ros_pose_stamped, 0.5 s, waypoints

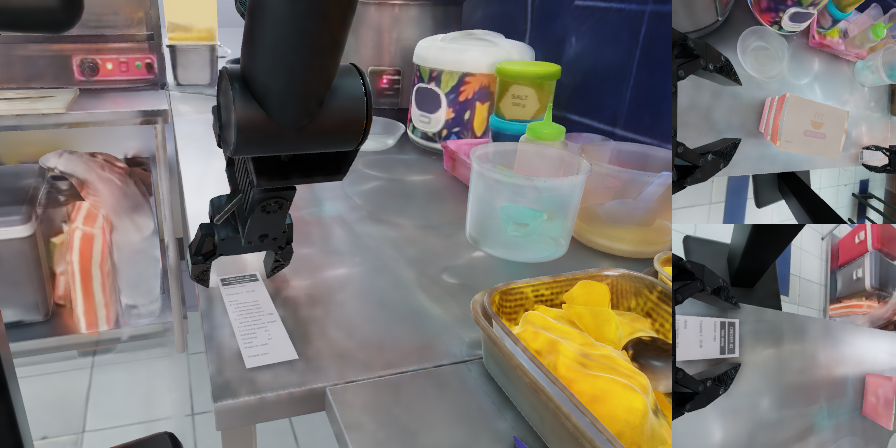R 154 -191 9, 6 58 -81, 99 -10 -1, 76. L 426 409 264, -4 -47 -88, -100 9 0, 75. Camera -42 -861 399, 41 81 -41, 90 -44 3
right_pose: {position: {x: 0.1542, y: -0.1908, z: 0.0086}, orientation: {x: -0.708, y: -0.637, z: -0.224, w: 0.206}}
right_gripper: {position: 0.0764}
left_pose: {position: {x: 0.4265, y: 0.4087, z: 0.2636}, orientation: {x: 0.656, y: -0.715, z: 0.165, w: 0.178}}
left_gripper: {position: 0.0751}

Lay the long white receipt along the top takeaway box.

right_pose: {position: {x: 0.1542, y: -0.1918, z: 0.0106}, orientation: {x: -0.709, y: -0.637, z: -0.222, w: 0.204}}
right_gripper: {position: 0.0753}
left_pose: {position: {x: 0.4265, y: 0.4088, z: 0.2637}, orientation: {x: 0.655, y: -0.716, z: 0.165, w: 0.178}}
left_gripper: {position: 0.0742}
